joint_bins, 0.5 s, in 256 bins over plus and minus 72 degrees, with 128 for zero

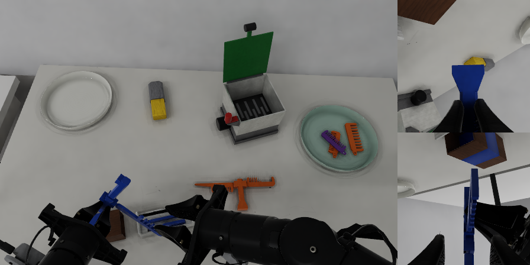R joints 49 90 -61 69 24 109, 219 89 179, 20 84 -50, -93 32 17, 35. L joints -56 57 -19 73 38 108, 241 213 143, 81 -7 -59, 37 84 40, 12. Camera 89 31 688, 50 4 -86, 7 -100 0

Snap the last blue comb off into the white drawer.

131 134 123 130 125 127 97 129 128 128 127 127 129 0
